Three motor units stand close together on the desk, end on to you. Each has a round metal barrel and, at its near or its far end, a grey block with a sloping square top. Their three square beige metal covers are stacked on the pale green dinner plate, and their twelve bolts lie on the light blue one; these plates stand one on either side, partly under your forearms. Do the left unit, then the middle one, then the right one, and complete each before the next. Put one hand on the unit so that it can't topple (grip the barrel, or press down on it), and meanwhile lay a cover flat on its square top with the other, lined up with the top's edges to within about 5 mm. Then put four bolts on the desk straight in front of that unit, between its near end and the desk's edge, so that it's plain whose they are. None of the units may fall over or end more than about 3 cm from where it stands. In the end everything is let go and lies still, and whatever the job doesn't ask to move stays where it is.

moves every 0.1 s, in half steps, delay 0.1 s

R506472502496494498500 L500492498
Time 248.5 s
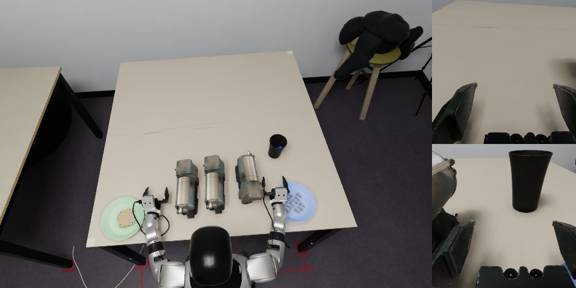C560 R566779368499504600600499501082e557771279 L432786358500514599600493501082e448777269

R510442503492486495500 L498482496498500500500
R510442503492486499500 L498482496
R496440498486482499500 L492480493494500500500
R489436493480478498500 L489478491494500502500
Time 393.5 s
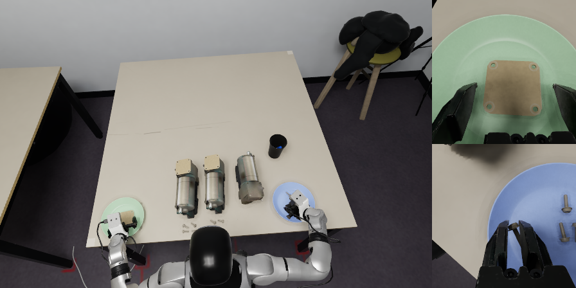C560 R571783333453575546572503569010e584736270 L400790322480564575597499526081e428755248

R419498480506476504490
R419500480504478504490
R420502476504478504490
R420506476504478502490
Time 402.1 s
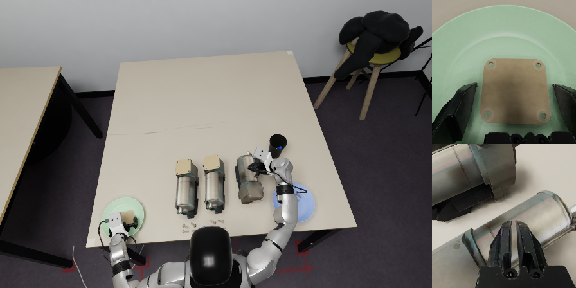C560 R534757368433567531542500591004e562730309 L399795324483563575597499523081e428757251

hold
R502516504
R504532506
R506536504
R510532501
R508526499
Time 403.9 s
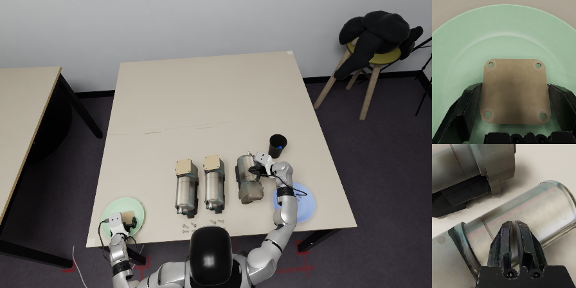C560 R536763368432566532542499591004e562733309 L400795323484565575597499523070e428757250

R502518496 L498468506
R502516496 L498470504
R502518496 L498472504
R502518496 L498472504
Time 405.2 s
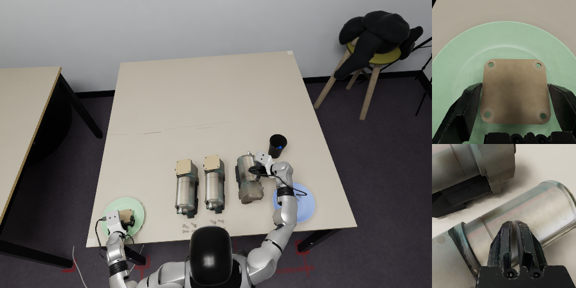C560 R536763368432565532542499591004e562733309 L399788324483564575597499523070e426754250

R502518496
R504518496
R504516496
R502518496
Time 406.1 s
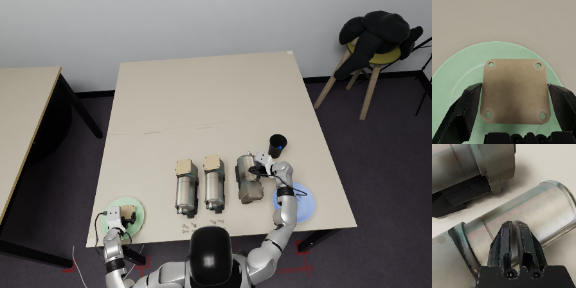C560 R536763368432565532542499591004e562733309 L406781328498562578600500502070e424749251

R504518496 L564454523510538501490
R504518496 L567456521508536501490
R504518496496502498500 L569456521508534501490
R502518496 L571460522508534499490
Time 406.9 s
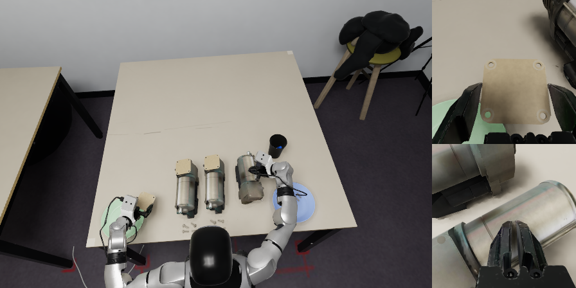C560 R536763368431565532542499591004e562733309 L428766335530554579593502463070e422744256

R504518496496502496500 L575474514502530498490
R502518496496502498500 L575478510500528498490
R504518496494502498500 L573482510498528496490
R504518496494502498500 L574484508496526498490
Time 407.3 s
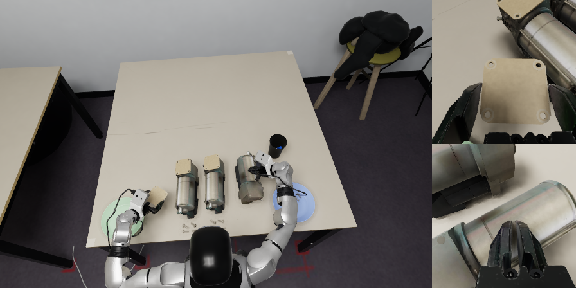C560 R536763368432565532542499591004e562733309 L442760338545551573584504446070e421741261

R504518496494502498500 L574486508494526498490
R502518496 L576492506492524499490
R502518496 L572496506492524499490
R502518496 L572502504490522501490
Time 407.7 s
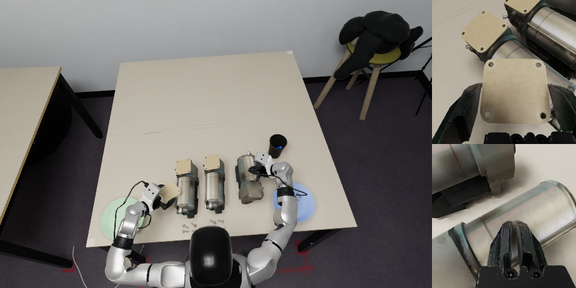C560 R536763368432565532542499591004e562733309 L456754340557550565573504432070e422738268

R502516496 L572502504490522501490
R502518496 L574502504488522503490
R502518496 L572504504488520505490
R502518496494502498500 L570504505489518507490
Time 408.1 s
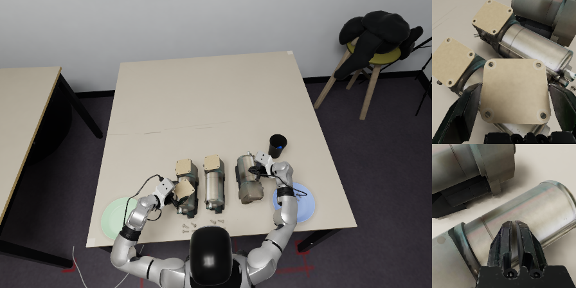C560 R536763368431565532542499591004e562733309 L471751341566552554562503421070e424738278

R502518496 L570504505489518509490
R502518496 L570502507491518509490
R502516496 L570502507491516511490
R502516496 L570502507491514511490
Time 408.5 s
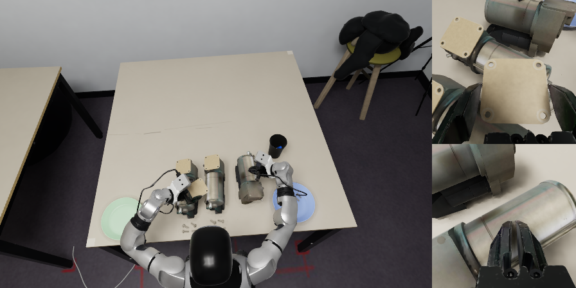C560 R536763368431565532542499591004e562733309 L487749341571557541549502413070e431738291

R502516496 L572500508491516511490
R504518496 L571502510491514511490
R502518496 L571502510491514513490
R502516496 L572502508493514513490
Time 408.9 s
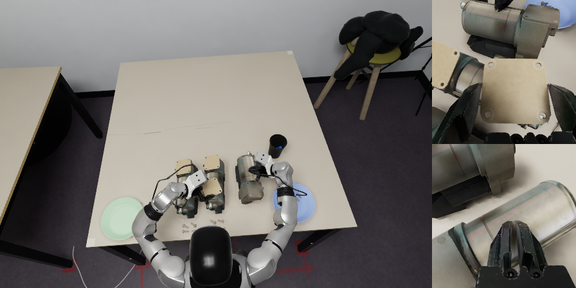C560 R536763368431565532542499591004e562733309 L501748342572562531538501408070e440735301

R502516496 L572502508495514516490
R502516496 L572504508495516516490
R502518496 L572504508495516516490
R504516496 L545504510497508510490
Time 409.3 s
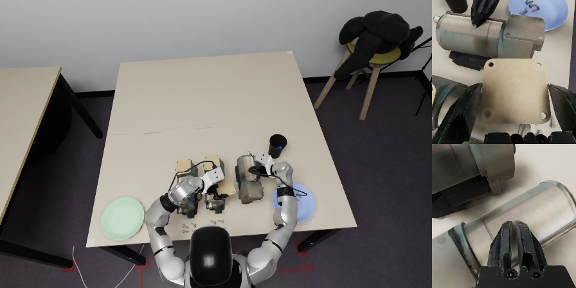C560 R536763368431565532542499591004e562733309 L513748342571568521529500404070e450731307

R504516496 L539504509499508510490
R502518496 L542502507499510510490
R502518496 L550498506501512510490
R502516496 L527498508502506506490
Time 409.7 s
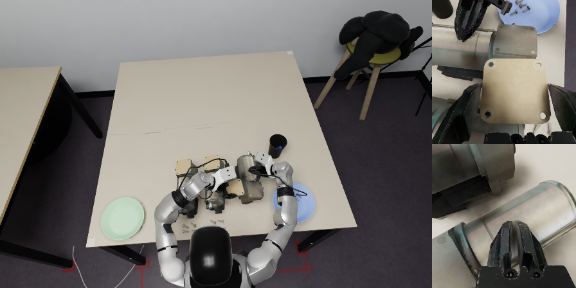C560 R536763368431565532542499591004e562733309 L521749342569571514522498402070e458727310

R504516496 L521500508504504506490
R504518496 L524500506504506504490
R504518496 L528498506504506506490
R502516496 L521498508504504504490
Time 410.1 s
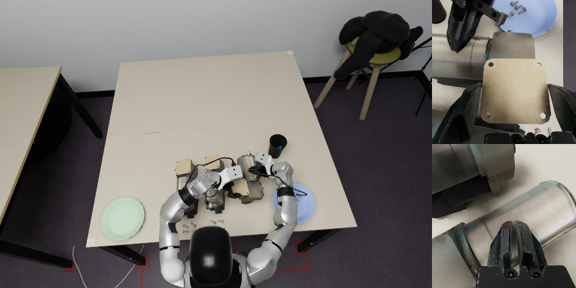C560 R536763368431565532542499591004e562733309 L525750342568572511518497402070e464726310

R502516496 L517498507504502506490
R502518496 L518498503504504504490
R502518496 L520498504504504504490
R502518496 L518498505504504504490
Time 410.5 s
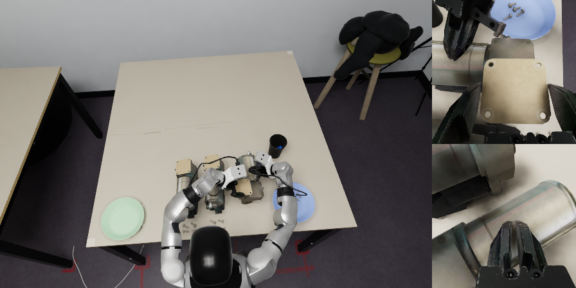C560 R536763368431565532542499591004e562733309 L529750343568573509516497401070e467725310

R504518496 L512496505504502504490
R502516496 L506496504506500504490
R504518496 L502496502506500504490
R504518496 L504496500506502504490
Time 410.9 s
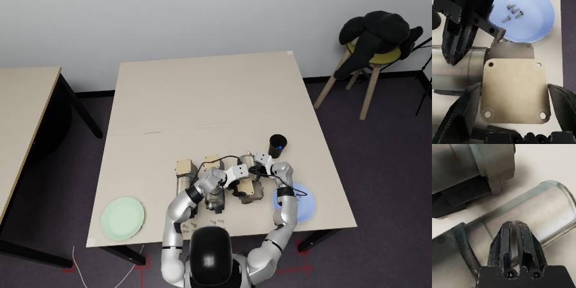C560 R536763368431565532542499591004e562733309 L530751343568573508515497401070e469724310

R504518496 L502496500504502504490
R502518496 L502496502504500504490
R502518496 L502496502
R502518496
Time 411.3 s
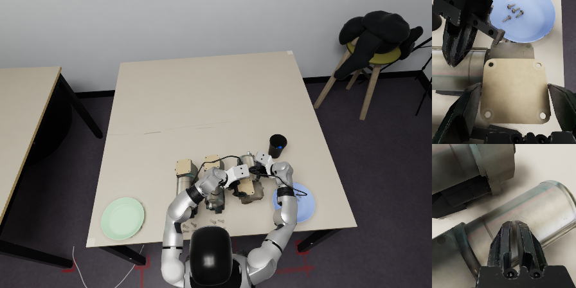C560 R536763368431565532542499591004e562733309 L530750343567574509515499401070e470724310

R502516496
R502518496
R504518496
R504516496
R502518496 L522506502
R502518496 L544512505500500504490
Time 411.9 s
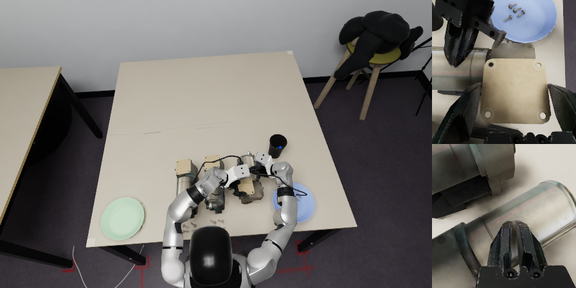C560 R536763368431565532542499591004e562733309 L531750344566574509515499401070e472723310

R504518496 L533510509
R504518496 L523514516
R504518496 L519520514
R502518496 L527520510502498502490
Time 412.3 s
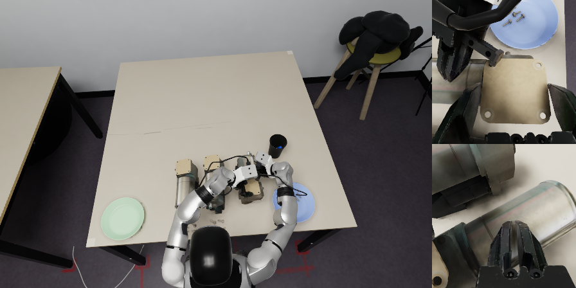C560 R536763368431565532542499591004e562733309 L539753344565575508514499401070e479723309

R502518496 L515512509
R502518496 L507512511
R502518496 L505516508
R504518496 L508518505
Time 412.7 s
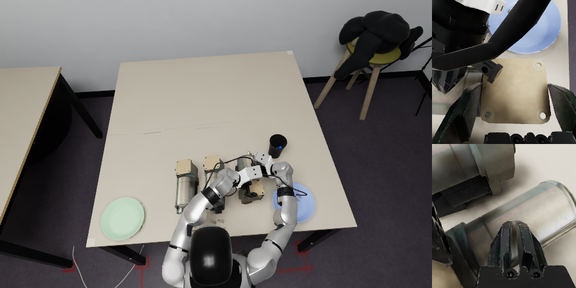C560 R536763368431565532542499591004e562733309 L542755345565576509515500401070e484724307

R504516496 L506518504
R504518496 L504514504
R502518496 L502516504
R502518496 L498518504
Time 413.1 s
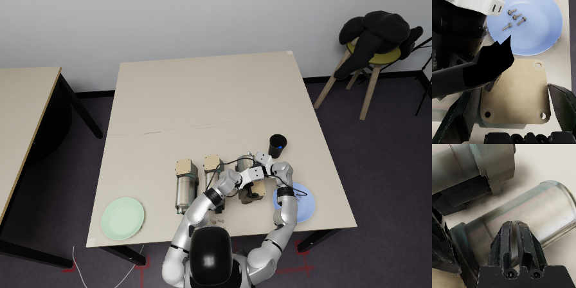C560 R536763368431565532542499591004e562733309 L543757345565576509515499401070e486725307

R502518496 L496518502
R504518496 L498512500
R504518496 L496506502
R504518496 L496504502
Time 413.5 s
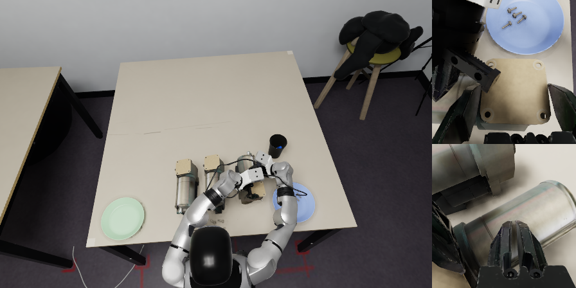C560 R536763368431565532542499591004e562733309 L543759345565576509514500401070e485726307

R502518496 L496504502
R502516496 L496504502
R502516496 L496504502
R502518496 L498504502
